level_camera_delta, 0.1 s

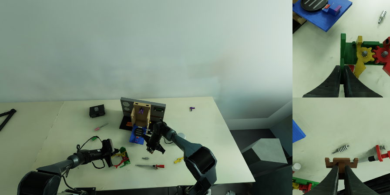R 33 831 287, -23 95 -20, 79 6 -61, 8. L -186 860 286, 60 71 36, 42 11 -90, 6. Camera 936, 1 75 66, 100 -1 0

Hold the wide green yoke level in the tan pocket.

R461486499503509503492 L478491529511491506494
